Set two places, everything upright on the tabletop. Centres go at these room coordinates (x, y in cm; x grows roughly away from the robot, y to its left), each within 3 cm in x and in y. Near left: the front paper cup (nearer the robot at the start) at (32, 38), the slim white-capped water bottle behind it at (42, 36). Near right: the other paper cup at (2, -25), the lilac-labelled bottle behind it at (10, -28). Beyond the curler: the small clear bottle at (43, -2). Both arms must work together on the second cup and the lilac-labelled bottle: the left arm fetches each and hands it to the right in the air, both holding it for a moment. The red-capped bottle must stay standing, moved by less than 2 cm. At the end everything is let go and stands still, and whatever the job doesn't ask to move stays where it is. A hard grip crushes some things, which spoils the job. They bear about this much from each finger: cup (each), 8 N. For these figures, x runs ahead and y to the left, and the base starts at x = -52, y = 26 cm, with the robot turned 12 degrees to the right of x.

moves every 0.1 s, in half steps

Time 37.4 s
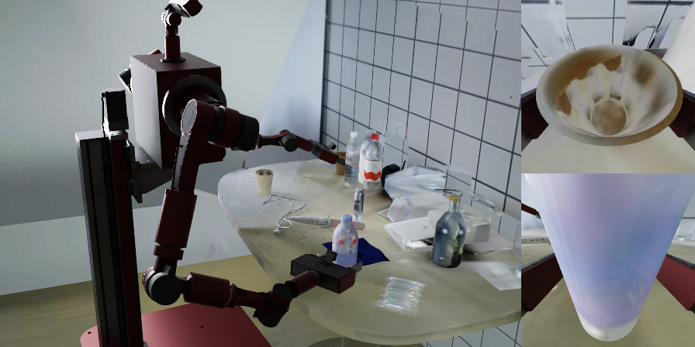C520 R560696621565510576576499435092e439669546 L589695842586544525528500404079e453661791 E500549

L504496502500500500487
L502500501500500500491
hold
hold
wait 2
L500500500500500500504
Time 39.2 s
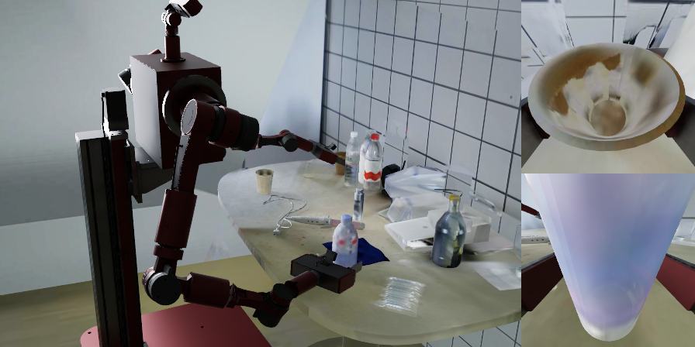C520 R559696621565510576576499435092e438668545 L589695842586544525528500404069e452661792 E500549

R474490471 L499456497
R452486447 L486440478502506501500
R436478429 L471434458500514500500
R426478455501498503500 L449458428500524500500
R422478488501496503500 L433482406500530500500
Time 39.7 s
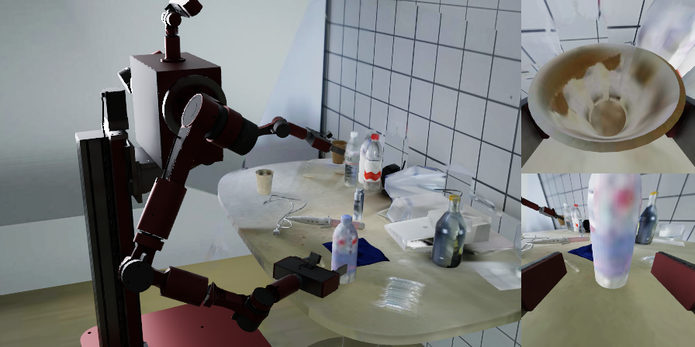C520 R545691610564509577577500436092e426659542 L582681830589543513515500401069e443665797 E500549

R424480540499492502500 L425496395499532502500
R427484579497490501500 L423492394499532502500
R433482599497490501500 L424490393500534500500
R436482603499488502500 L424490393500534500500
R443482606499484502500 L423490394501534503500
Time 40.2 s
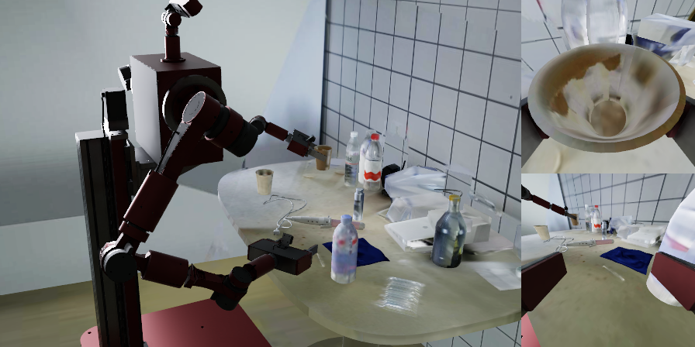C520 R526686631555512583583499444092e416655548 L562677802589543486484500401069e423671806 E500549

R450484609499482502500 L425490395501534503500
R459484613498480499500 L425488395500534500500
R467482617498478499500 L424488393500534500500
R475482618498474499500 L424488393500534500500
R480484621498472499500 L425488394500534500500
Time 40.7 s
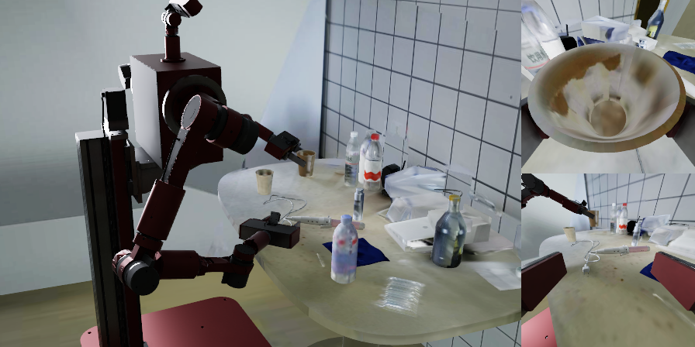C520 R516683662537514592593501463092e425663552 L543674773580543459454501411069e411669815 E500549

R487482621499470497500 L425488395499534502500
R491482621499468497500 L425486395499534502500
R495482621499468497500 L424486393500534500500
R495482621499468497500 L424486393500532500500
R495482617499470497500 L427486399500532500500
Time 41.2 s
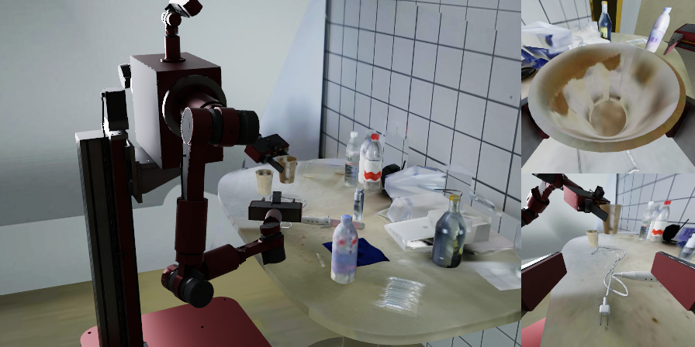C520 R514679693509514599600500491092e450680566 L523670745564543436429501430069e408668818 E500549

R495482612499472497500 L430486402500532500500
R497486584500478500500 L448490426500524500500
R498488558500484500500 L464492448500516500500
R500494529500492500500 L483496475500508500500
R498496508 L494498493
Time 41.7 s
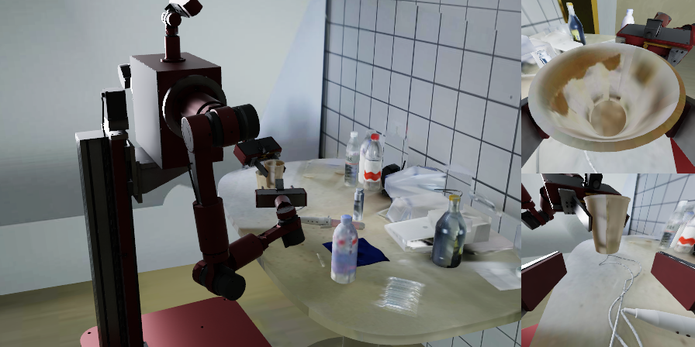C520 R513676710494515599600499506091e466685581 L512669731553544427419500442069e409668818 E500549

hold
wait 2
R498502519501502498500
R495502540
R493500563
R493500578
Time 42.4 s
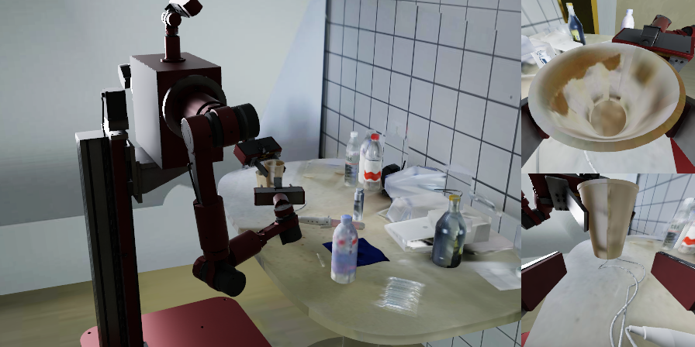C520 R512677719495515599600499505091e466685588 L512669731552544427419501442069e409668818 E500549

R493498574
R494496566
R497498554
R497498545
R499498526498500499472
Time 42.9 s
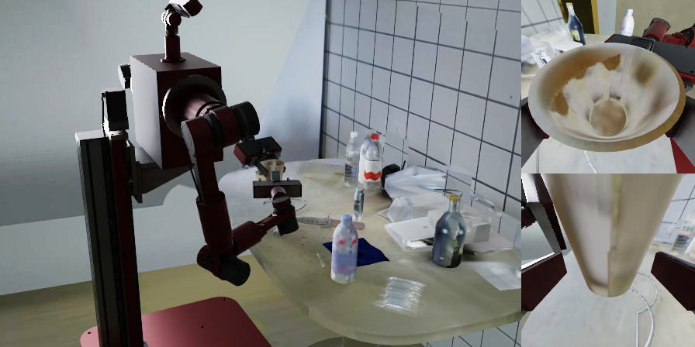C520 R511678734495515599600499505082e467684600 L512669731552544427419501442069e409668818 E500549

R499496511498500499472
R500498504500500500484
R501500503500500500491
hold
hold
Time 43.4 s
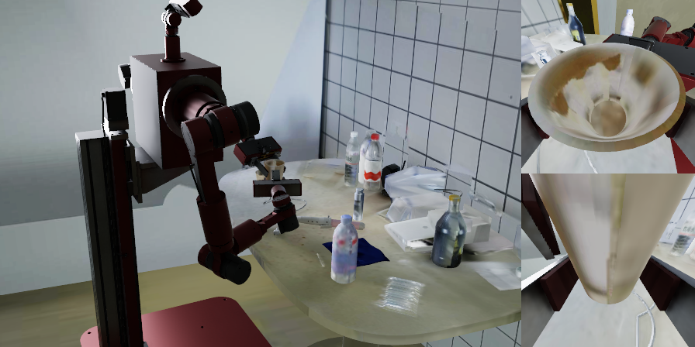C520 R511678735495516599600499505059e468683601 L512668731553543427419501442069e409668818 E500549

hold
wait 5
L500500500499500502524
L499498502499500502524
L499498502500500500506
hold
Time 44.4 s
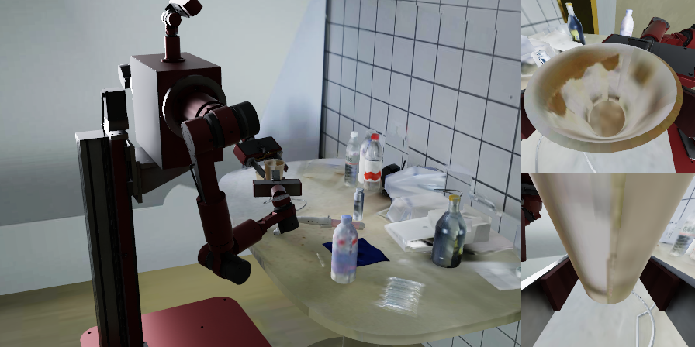C520 R511677735495515599600499505059e468683601 L512668731552543427418500442093e409668818 E500549

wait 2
R501496478 L491498511
R501494459 L484496521
R506496424500502500500 L472496542
R509498394500504500500 L463496556
R520510379500514500500 L479498565499492502500
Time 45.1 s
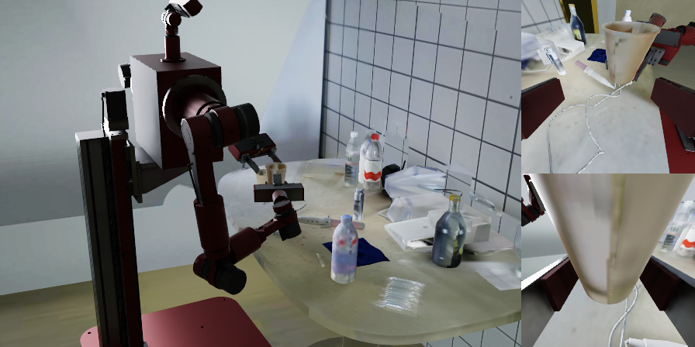C520 R513676717498515599600498502059e464684587 L506667741553543427419500441093e402663826 E500549

R525518377500522500500 L498498567499488502500
R525524377499526502500 L530502564498482499500
R527524378499526502500 L555504563499476497500
R528522376499528502500 L566504561499472497500
R528524376497528501500 L570502563496470498500
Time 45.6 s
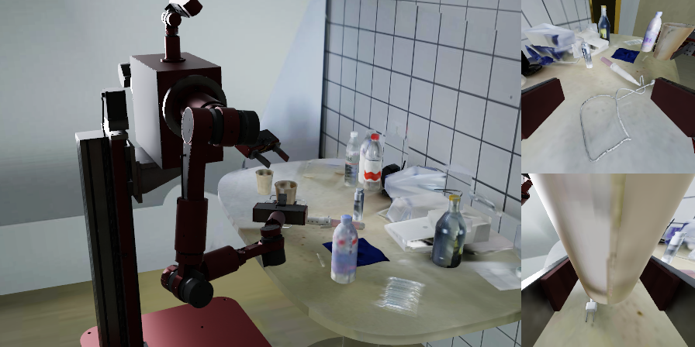C520 R520681685521515597598499478059e447678562 L517668758567542439433500426093e398663826 E500549

R525524377498526499500 L573504566497470497500
R527522378500526500500 L573504566499470497500
R528522376501528503500 L572502564499470497500
R528524376501528503500 L572502564499470497500
R527522378501526503500 L574502565497470497500
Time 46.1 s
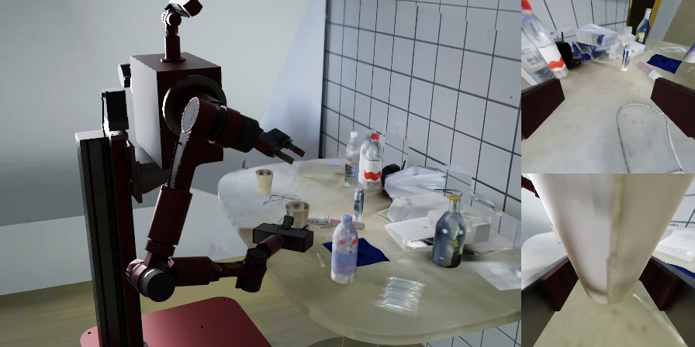C520 R528686653545514588589498455059e429665548 L537670775582540459456499410093e404670815 E500549

R527522378499526502500 L574502565498470495500
R527522378499528502500 L571502566500470496500
R527522378501528503500 L571502566499470497500
R524526390502524501500 L574502565499470497500
R521532402500522500500 L574502565500472496500
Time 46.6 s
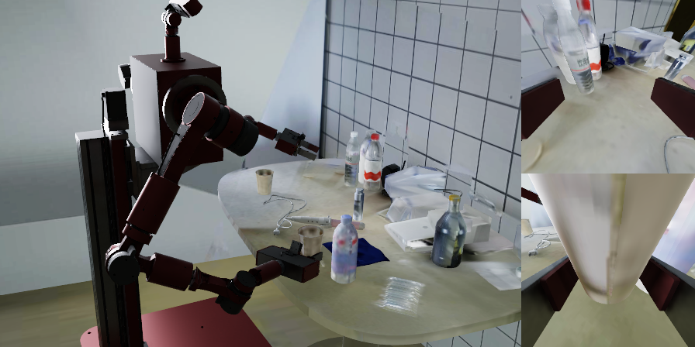C520 R536693623564514576576498436059e417657551 L556671793591537483482500402093e416675801 E500549

R515542439500514500500 L566502559500474496500
R506552472502508501500 L557500553499476497500
R502546490 L542498537499482497500
R502536496 L530498525499488497500
R500518500 L515498511
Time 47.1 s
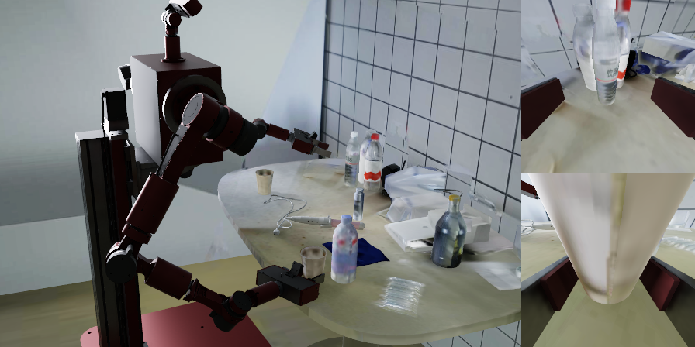C520 R537704616568514572573499431059e417659557 L568672803594535498498500400093e426676791 E500549

L504498502
hold
hold
hold
R500498500500498500533 L522502501
R498498499500500500533 L543506502
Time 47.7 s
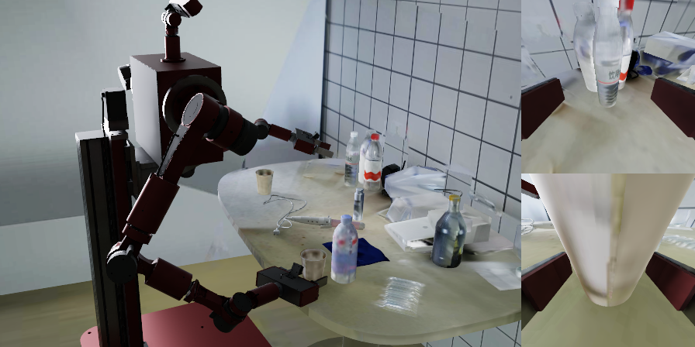C520 R537705616568514572573499432086e416658557 L571672803594535499499499400093e430675790 E500549

R482496481498500499512 L570508501
R466494464 L585508502
R442476438 L580504499
R426460422 L569502499
R439462437 L557502500
